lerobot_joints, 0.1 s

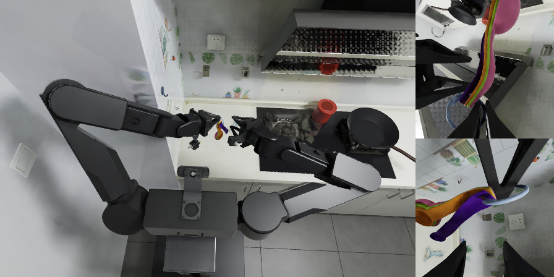R joints -88 68 66 -140 -44 15 42, 336 -127 511, 70 65 -30, 45 -8 89, 39. L joints -33 -162 54 129 -14 -10 -20, 334 -63 535, 50 -78 -38, 70 62 -35, 6. Camera -185 -45 1271, 51 1 -86, 5 -100 1
{"right_j1.pos": -87.7, "right_j2.pos": 67.8, "right_j3.pos": 66.5, "right_j4.pos": -139.9, "right_j5.pos": -44.3, "right_j6.pos": 15.3, "right_j7.pos": 42.4, "right_grip.pos": 39, "left_j1.pos": -33.4, "left_j2.pos": -162.0, "left_j3.pos": 53.7, "left_j4.pos": 128.7, "left_j5.pos": -13.8, "left_j6.pos": -9.7, "left_j7.pos": -20.1, "left_grip.pos": 6}

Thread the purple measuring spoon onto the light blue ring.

{"right_j1.pos": -88.5, "right_j2.pos": 69.6, "right_j3.pos": 65.8, "right_j4.pos": -140.6, "right_j5.pos": -45.8, "right_j6.pos": 15.8, "right_j7.pos": 41.8, "right_grip.pos": 41, "left_j1.pos": -33.2, "left_j2.pos": -162.1, "left_j3.pos": 53.2, "left_j4.pos": 128.7, "left_j5.pos": -13.7, "left_j6.pos": -10.2, "left_j7.pos": -19.7, "left_grip.pos": 0}
